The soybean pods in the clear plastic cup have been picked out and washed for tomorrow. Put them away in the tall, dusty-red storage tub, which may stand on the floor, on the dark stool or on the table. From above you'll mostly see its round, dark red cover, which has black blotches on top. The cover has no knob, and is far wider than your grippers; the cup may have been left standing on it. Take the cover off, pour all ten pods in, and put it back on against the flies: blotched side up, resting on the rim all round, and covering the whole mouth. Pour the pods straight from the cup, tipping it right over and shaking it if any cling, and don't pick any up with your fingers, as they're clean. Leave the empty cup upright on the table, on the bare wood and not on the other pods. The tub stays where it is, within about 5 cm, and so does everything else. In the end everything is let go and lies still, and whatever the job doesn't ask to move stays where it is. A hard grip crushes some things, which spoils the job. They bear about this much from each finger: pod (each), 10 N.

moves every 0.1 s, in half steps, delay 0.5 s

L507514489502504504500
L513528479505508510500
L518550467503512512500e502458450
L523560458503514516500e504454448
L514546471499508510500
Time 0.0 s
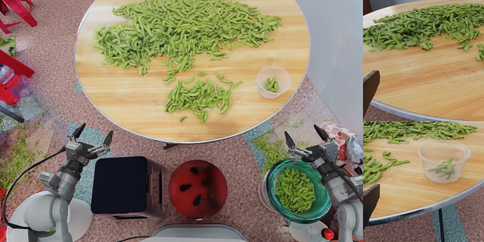C567 R590683324476529593597499526101e591690164 L422679323532527591594497467101e409692170

L516544471501508508500
L521548464505512514500
L521562458503514514500
L521560458503514514500
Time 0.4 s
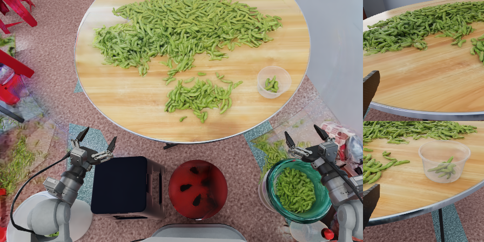C567 R590683324476529593597499526101e591690164 L425684319536526590592506461101e410688165

L523562456505514516500
L523562456505514516500
L523562456503514516500
L525562456505514516500
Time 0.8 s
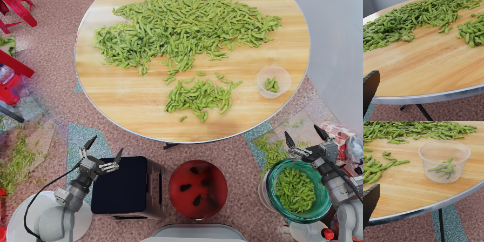C567 R590683324476529593597499526101e591690164 L429693312541527587588516454101e412682158

L525560458505514514500
L523562458503514514500
L523560456505514516500
L523558456505512516500
